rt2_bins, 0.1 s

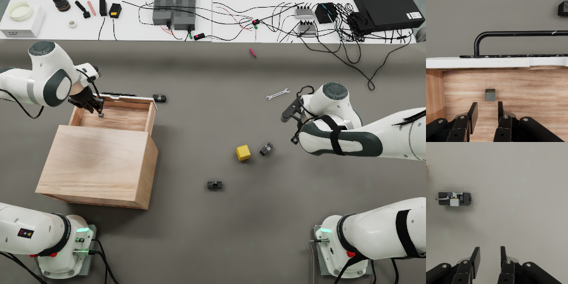R 366 -377 122, 2 -1 -100, 73 -69 2, 31. L 462 449 176, 0 -1 -100, -8 -100 1, 30. Camera -54 -17 1074, 39 -1 -92, 0 -100 1

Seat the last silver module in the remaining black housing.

0 129 123 129 128 128 128 166 128 128 128 128 128 128 166
